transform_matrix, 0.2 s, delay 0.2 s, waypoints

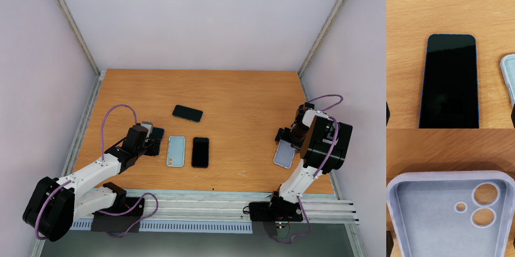R 289 -410 15, 1 -1 -100, -44 -90 0, 92. L 264 216 80, 70 -11 -71, -16 -99 0, 91. Camera -197 4 928, 53 2 -85, 3 -100 0
right matrix: 0.897 -0.441 0.008 0.289 -0.441 -0.897 -0.009 -0.410 0.011 0.005 -1.000 0.015; gripper: 0.092
left matrix: 0.699 -0.159 0.697 0.264 -0.115 -0.987 -0.109 0.216 0.706 -0.004 -0.708 0.080; gripper: 0.091

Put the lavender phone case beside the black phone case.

right matrix: 0.898 -0.440 0.001 0.289 -0.439 -0.898 -0.006 -0.410 0.004 0.004 -1.000 0.015; gripper: 0.068
left matrix: 0.692 -0.162 0.704 0.262 -0.114 -0.987 -0.115 0.216 0.713 -0.001 -0.701 0.076; gripper: 0.092
